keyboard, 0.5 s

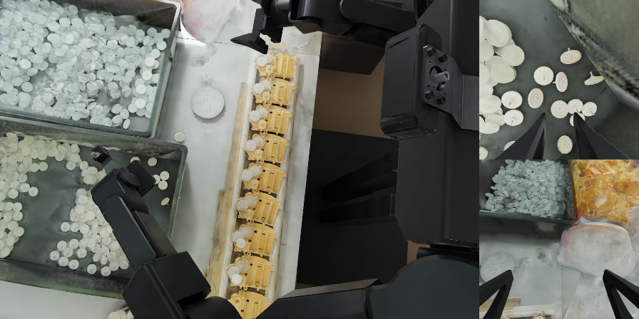R 3 744 450, -80 55 22, 18 -14 97, 99. L -231 891 113, 6 98 20, 75 -17 64, 29. Base. Camera 931, 0 98 19, 100 0 0

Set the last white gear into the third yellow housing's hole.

L> d2 f14 w3
